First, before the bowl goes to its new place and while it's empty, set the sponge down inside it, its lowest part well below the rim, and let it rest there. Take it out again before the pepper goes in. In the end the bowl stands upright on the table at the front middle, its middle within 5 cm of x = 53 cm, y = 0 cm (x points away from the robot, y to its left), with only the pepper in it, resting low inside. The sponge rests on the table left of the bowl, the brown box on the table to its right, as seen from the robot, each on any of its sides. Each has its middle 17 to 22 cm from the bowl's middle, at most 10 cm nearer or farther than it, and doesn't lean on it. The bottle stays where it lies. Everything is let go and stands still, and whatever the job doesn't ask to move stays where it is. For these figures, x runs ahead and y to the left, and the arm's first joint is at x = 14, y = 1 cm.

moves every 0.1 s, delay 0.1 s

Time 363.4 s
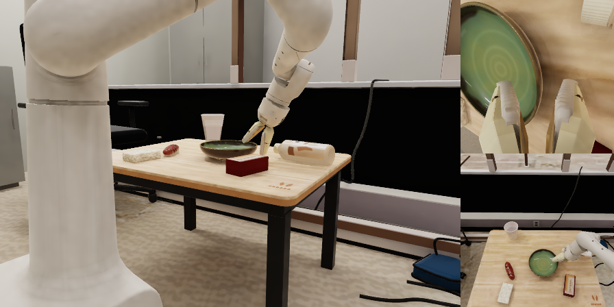C511 R520548520458587525574549454059e527444420

R494511503
R496507502501500501460
R498503500501500501460
R500500500500500500460
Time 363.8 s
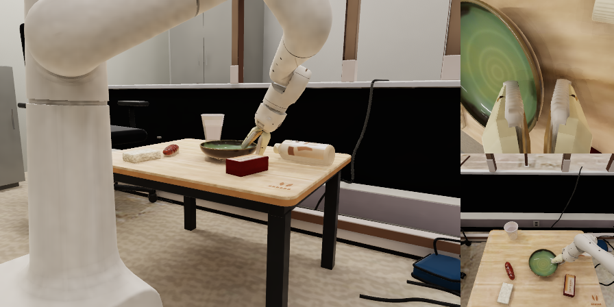C511 R518551520457586526574550455025e527446422

R501499500500500500475
R501500500500500499481
R501500500500500499481
R501500500500500500481
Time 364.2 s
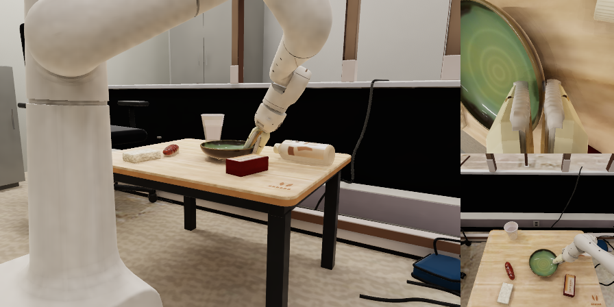C511 R518551520457587526574550455021e527446421

R501489500
R501478500
R500471502
R499469504
